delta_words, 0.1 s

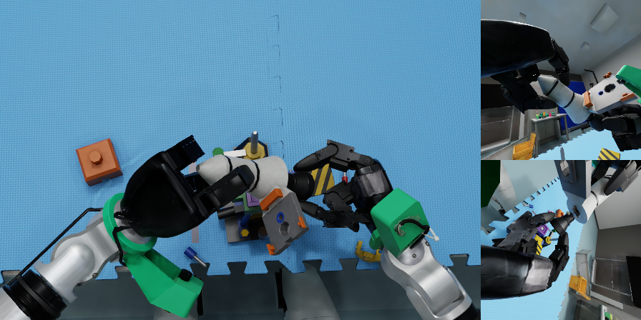R 74 818 215, -100 2 5, 5 -9 99, 35, tips -3 60 135, -4 103 133, -43 38 56. L -10 746 208, 62 42 66, -64 76 12, 37, tips 10 -63 134, 7 -106 135, -37 -38 67. Camera 1040, 0 96 29, 100 0 0

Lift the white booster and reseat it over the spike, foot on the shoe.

R left 5 up 5 away 1 tipnear 1 ccw 1 close 35t500500500i500501500m500500500 L right 0 close 37t500500500i500500500m500500500
